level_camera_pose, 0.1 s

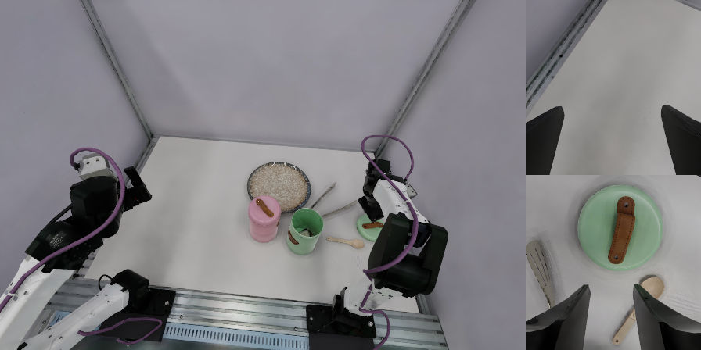R 399 723 405, 51 85 13, 28 -2 -96, 41. L -375 537 372, -33 32 89, 92 -7 37, 89. Camera 834, 1 78 62, 100 -2 0
R600681351551585513528498404041 L406634343467532589592493537089

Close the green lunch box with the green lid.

R610684350560580504509499400042 L406634343467532589592492538089
